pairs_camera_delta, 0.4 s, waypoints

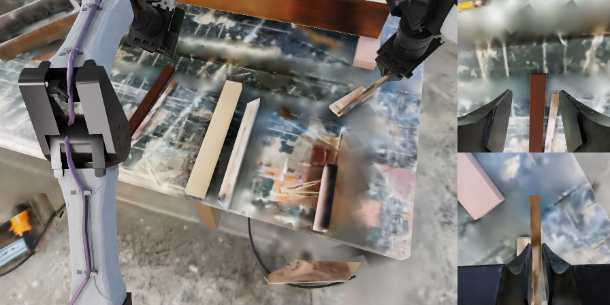R 346 -170 691, 37 5 93, 62 73 -29, 11. L -155 -239 754, 20 -8 98, 93 34 -16, 57. Camera 624, -4 -46 -89

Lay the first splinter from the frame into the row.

R: grip=-11 | L: position x=+1 y=+4 z=+3 rotation rx=-1.3 ry=+0.8 rz=+0.4 grip=-1
